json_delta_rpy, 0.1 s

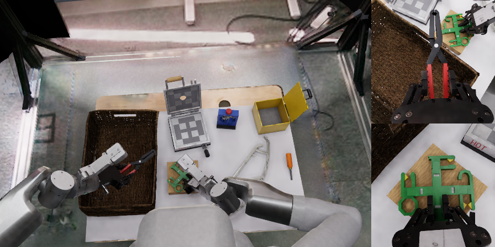R 324 -10 56, 47 43 -77, 67 -75 -1, 14. L 312 179 241, 37 -53 -76, -82 -57 0, 30. Camera 14 -5 1238, 41 -1 -91, -7 -100 -2

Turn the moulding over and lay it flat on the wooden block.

{"right": {"grip": 0.00}, "left": {"grip": 0.29}}
